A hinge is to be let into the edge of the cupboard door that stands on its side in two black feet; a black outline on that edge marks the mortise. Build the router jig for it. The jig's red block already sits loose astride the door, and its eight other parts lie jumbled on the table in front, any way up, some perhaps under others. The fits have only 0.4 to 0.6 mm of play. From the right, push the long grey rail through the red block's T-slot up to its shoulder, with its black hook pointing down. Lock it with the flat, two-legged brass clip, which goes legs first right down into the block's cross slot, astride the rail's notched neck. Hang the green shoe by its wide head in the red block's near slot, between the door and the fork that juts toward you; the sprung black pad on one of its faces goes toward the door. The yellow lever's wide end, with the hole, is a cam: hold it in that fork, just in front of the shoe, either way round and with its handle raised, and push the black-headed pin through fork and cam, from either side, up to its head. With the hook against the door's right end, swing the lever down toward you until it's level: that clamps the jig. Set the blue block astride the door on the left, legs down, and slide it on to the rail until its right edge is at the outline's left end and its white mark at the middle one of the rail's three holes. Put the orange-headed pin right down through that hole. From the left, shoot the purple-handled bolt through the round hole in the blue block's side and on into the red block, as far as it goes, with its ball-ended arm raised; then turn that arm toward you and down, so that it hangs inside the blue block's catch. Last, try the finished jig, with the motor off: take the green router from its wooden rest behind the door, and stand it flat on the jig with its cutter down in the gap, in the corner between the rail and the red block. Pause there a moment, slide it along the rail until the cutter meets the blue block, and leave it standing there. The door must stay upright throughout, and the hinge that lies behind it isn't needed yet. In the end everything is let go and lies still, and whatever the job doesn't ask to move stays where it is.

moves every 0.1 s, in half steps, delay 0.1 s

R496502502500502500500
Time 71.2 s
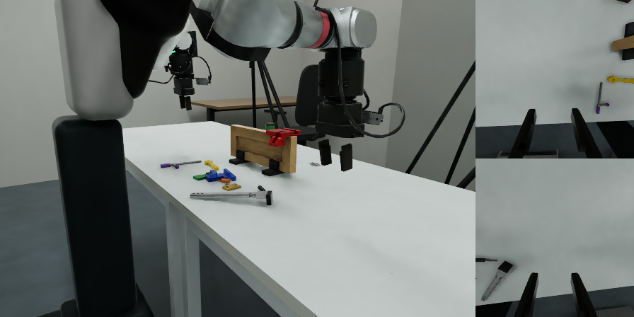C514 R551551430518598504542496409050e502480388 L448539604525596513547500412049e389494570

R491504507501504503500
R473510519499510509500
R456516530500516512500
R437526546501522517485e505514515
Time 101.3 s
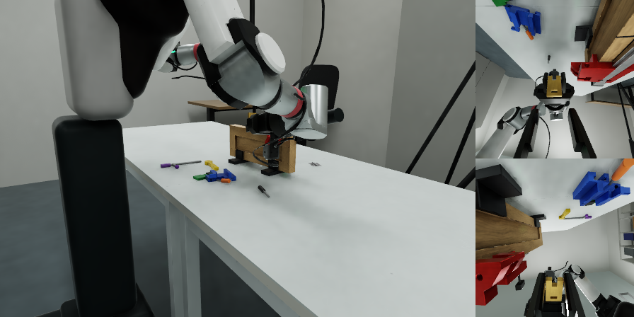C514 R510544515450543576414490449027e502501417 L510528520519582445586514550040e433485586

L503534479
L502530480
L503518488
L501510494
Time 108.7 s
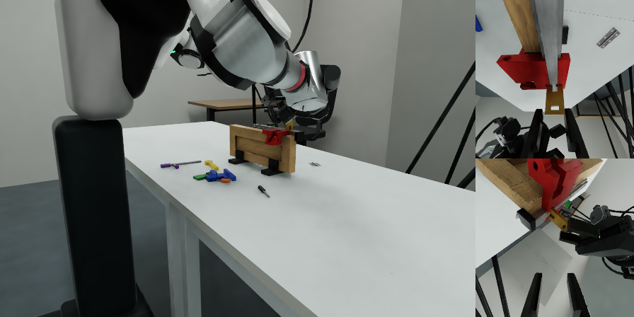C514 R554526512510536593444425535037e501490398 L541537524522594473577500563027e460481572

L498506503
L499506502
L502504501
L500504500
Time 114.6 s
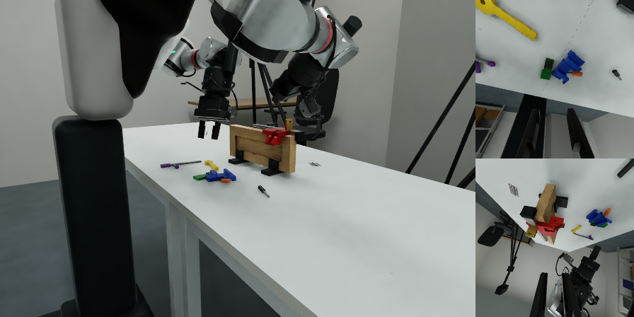C514 R526522499478571567425532442020e512479395 L473556511496599489580496440036e444490576

R465492484494458459500 L461580491506538501500
R464494483493456461500e519484504 L470568491506530501500
R464494483492456463500e521484508 L484544495504516500500e497520475
R464492486493456461500 L491524495502508501500e494516483
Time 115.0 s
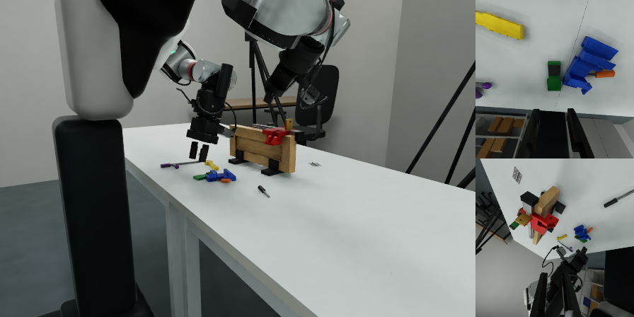C514 R519520496481580557458546422020e517474395 L467570510494600495564499423036e445493571

R465492484492456463500 L497510498
R465492484492456463500
R472492485492462467500
R475494487492468474500
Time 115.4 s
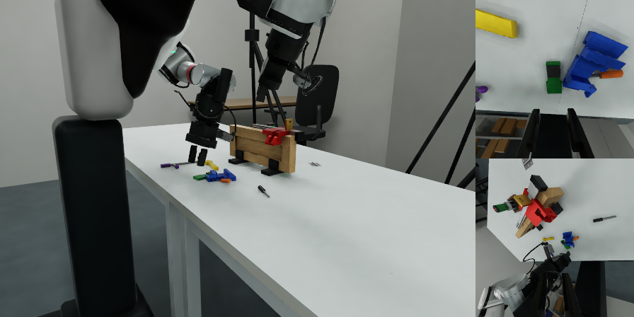C514 R512519493487587547496547412020e522470397 L467571510494600495564500423036e444495569

R485496491496480484500
R491498495498488492500
R498500496498494496500
hold
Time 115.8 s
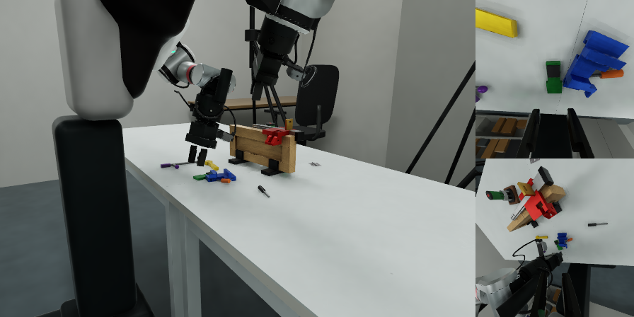C514 R510518492490589544507545411020e524468399 L466571510494600495564500423036e444495569

hold
hold
hold
hold
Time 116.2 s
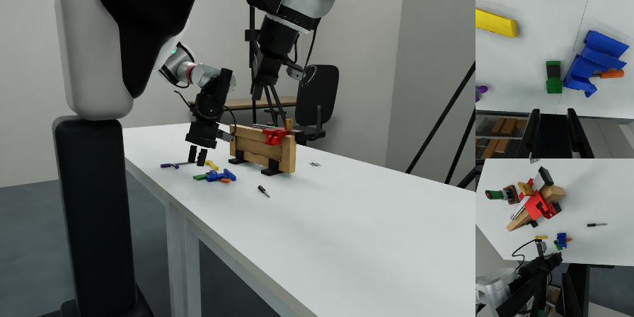C514 R510518492490589544508545411020e524468399 L466571510494600495564500423036e444495569

hold
hold
L500508500
L499514502
L497532501
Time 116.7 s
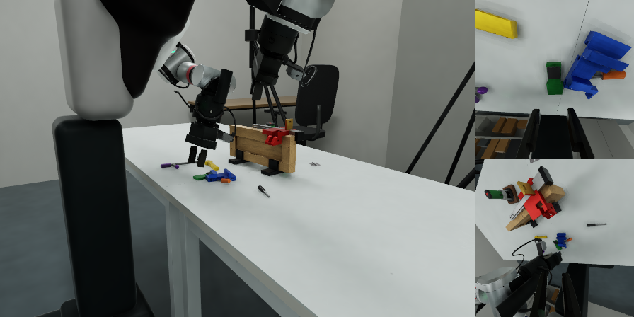C514 R510518492490589544508544411020e524468399 L466573510494600495563500423036e444496569

L498546499
L497540498
L498530499
L499518497
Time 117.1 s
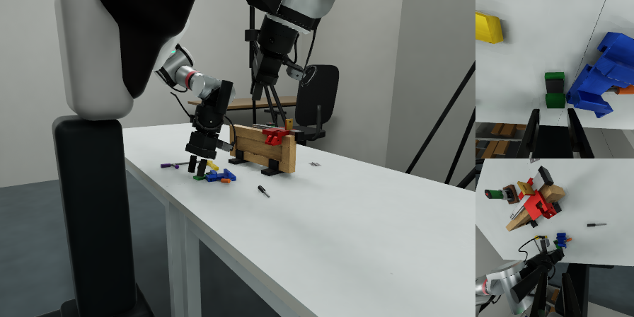C514 R510518492490589544508545411020e524468399 L466581510494600495563500423036e443497567

L498508499
hold
hold
L503500499500502500483
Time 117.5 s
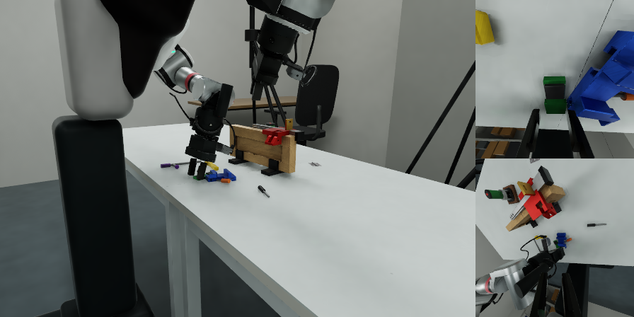C514 R510518492490589544508545411020e524468399 L466582510494600495563500423036e443498566

L503500499500502500483
L501500498500500500491
L500500500500500500491
L500500500500500500491
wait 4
L500498500
L500494500
L502480501
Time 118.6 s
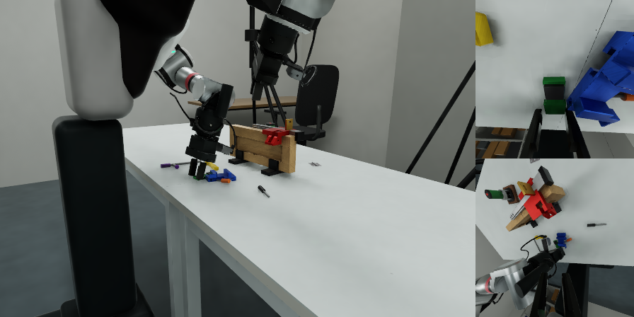C514 R510518492490589544508545411020e524468399 L466581510494600495563500422029e443497567

L502468504499498502490
R498502503 L509456505491490504490
R495504509 L513448510486484508490
R481510528 L521448520479476511490
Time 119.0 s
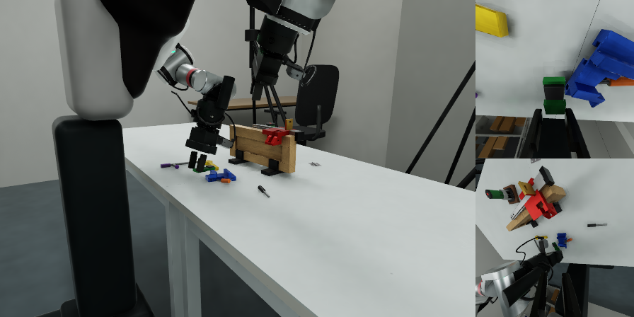C514 R510519493490589544508545411020e525470402 L467573510490599489568498427029e442495571

R471514545 L527450521473470514490
R456520569 L530454525471464518490
R449526586 L528458526468462518490
R443526592 L528460526467462520490e469500516
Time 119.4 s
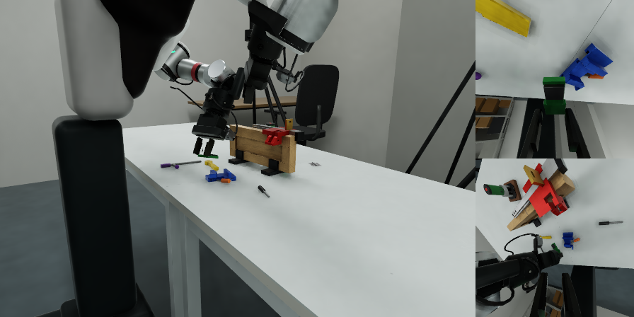C514 R502523506490589544508544411020e526478414 L472562514484592464583493445029e438492577

R444526590 L528460526469462521490e472504509
R453522574 L528458524467462520490
R462518559 L528458526467462520490
R479514534e484522539 L528458526469462521490
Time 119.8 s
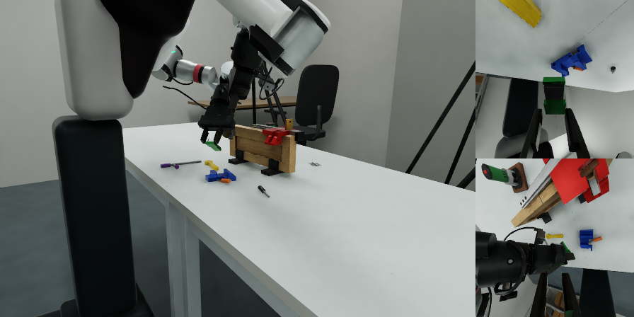C514 R492527522490589544508545411020e525487431 L478553518485577438596496472029e433492579

R488508516e487516518 L528458526467462520490
R497504505 L527458525467462520490
L527460525467462520490
L528458524468464518490
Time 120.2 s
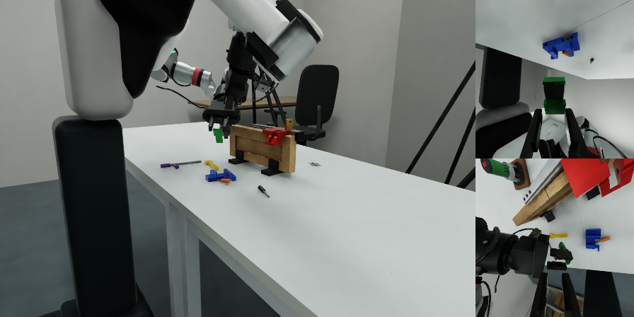C514 R491528524490589544509545411020e523489435 L484544523495558418600507499029e430493579

L526460523470466519490
L522466518474472517490
L519472516478476513490
L510482511486484508490
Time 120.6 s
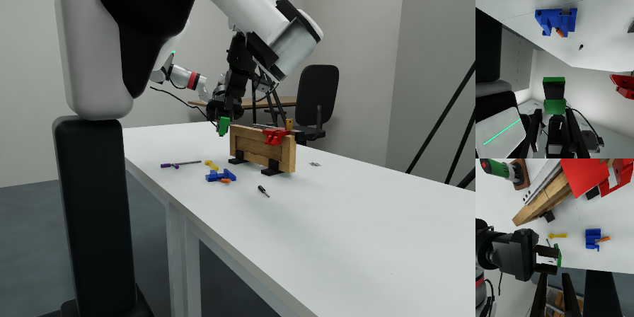C514 R491528524490589544508545411020e523489435 L489537527508541409596521517029e427494579

L503492507493492503490
L502496504
hold
hold
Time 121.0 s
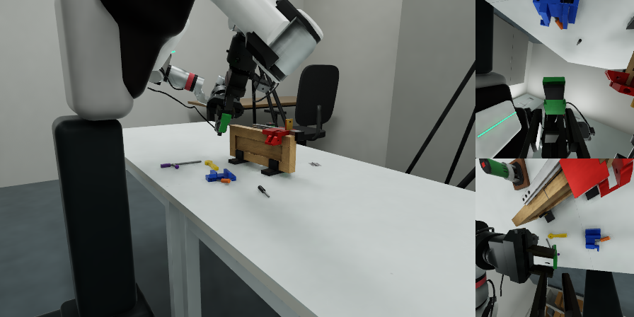C514 R491528524490589544508545411020e523489435 L490536528510539408595522520029e426494578

hold
R499506502
R498510503
R495522509503500499500
R495534513
R493534512
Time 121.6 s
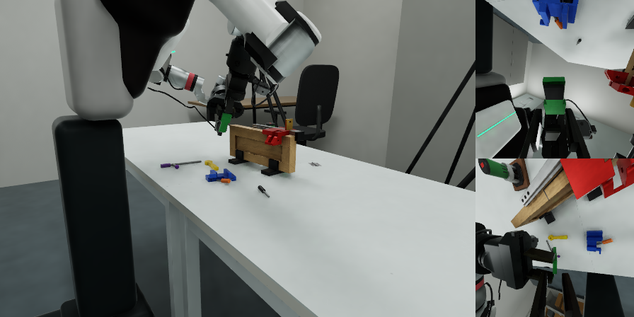C514 R491533526491589545508545411020e522491436 L490536528510539408595522520029e426494579

R495528513
R495516509
R496508502
hold
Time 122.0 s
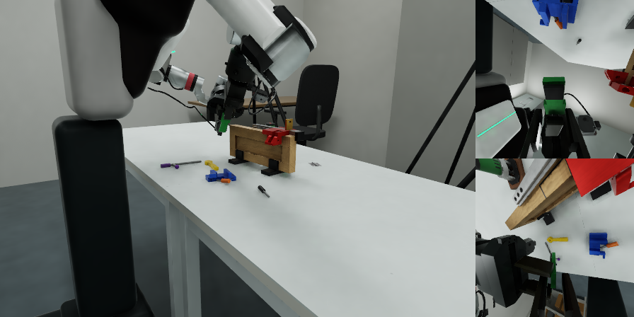C514 R490536527490589544508545411020e520492436 L490536528510539408595522520029e426494579

hold
R499500502500500500480
R499500502500500500480
R500500500500500500493
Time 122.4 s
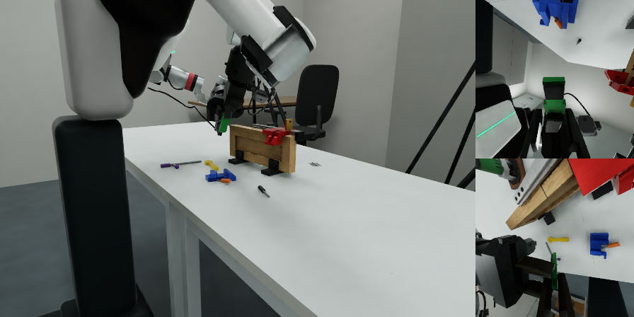C514 R490536528490589545508546411007e520492437 L490536528510539408595522520029e426494579

R501502498500500500494
R501502498500500500494
R501500498500500500494
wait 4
L500500500500500500514
L500500500500500500511
L500502500500500500507
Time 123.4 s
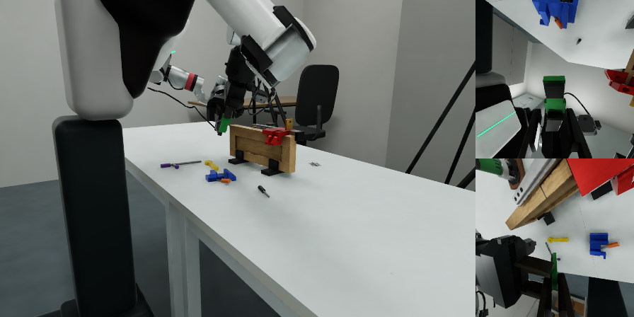C514 R490537527491589545508545411007e520492436 L490535528511538408595522520040e426494579

hold
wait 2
L499498502
L500496504
L497488524
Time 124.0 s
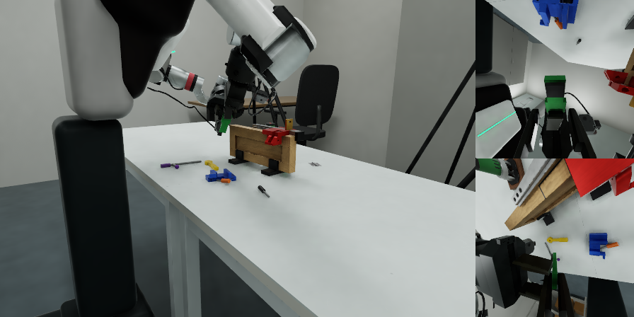C514 R490537527491589545508545411007e520492436 L490535528510538408595523520040e426493579

L494480541
R500498500498502499494 L490462559503502490500
R503494499497504501494 L485446568505504480500
R511484497493514500494 L487432569510506468500
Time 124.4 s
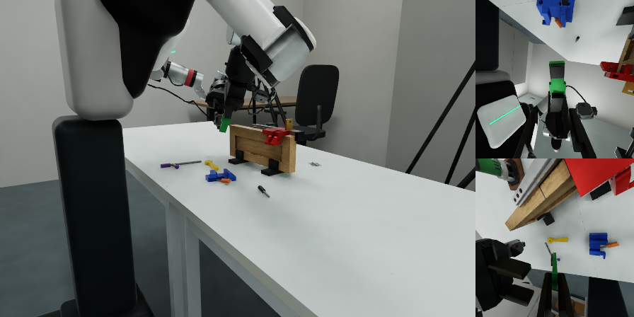C514 R490536527491589544507545411007e520492437 L488528539512539409597515519040e424490584

R521476496487526499494 L488426563512508461500
R534468497483536497494 L501434545513510452500
R545466494479542497494 L512448531515510448500
R561468492476544497494 L532470505515512448500e513482513
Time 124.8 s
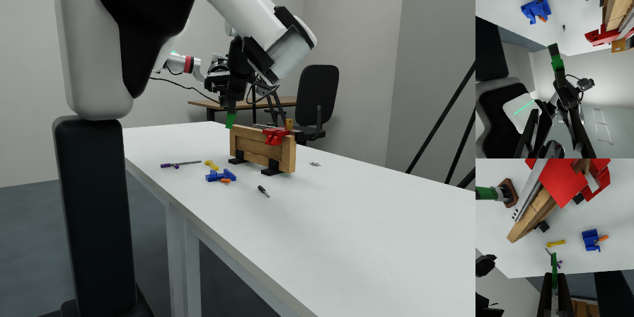C514 R497531526501595532484532407007e522490442 L487514549519542411597480512040e422484589

R568472492476544497494 L546488490515512448500e527490505
R576480490476546497494e536454529 L558512465513510452500
R579484489476548497494e541446525 L568530450513510452500
R588490485475548495494 L570544434512510456500
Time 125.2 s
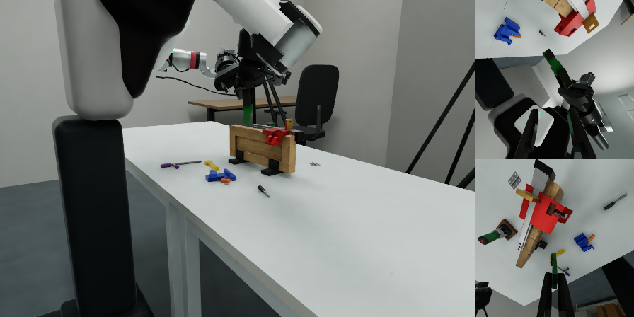C514 R512526523510599513453516413007e527483449 L499516543528542414583444500040e428485587

R582492484476546497494 L572550431510508460500
R572498485478542498494e523456523 L559548437507508469500
R563502489479540499494e523452523 L546542446506506478500
R550508490483528497494 L529528466504502486500
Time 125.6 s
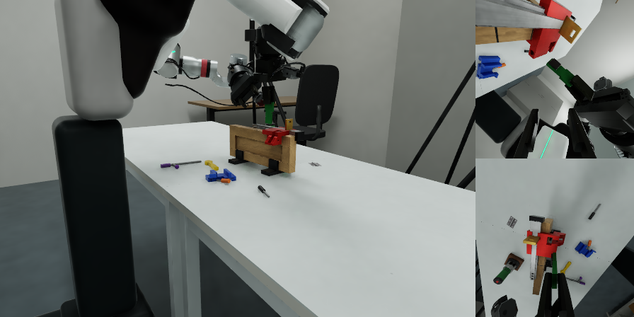C514 R526526521512599493428503431007e531476454 L511526531534540415566426491040e437490580

R532510493488518497494 L516514481501502494500
R514510497494510499494 L506508494
R505506499e515472498 L502502497
R501504498e516472496
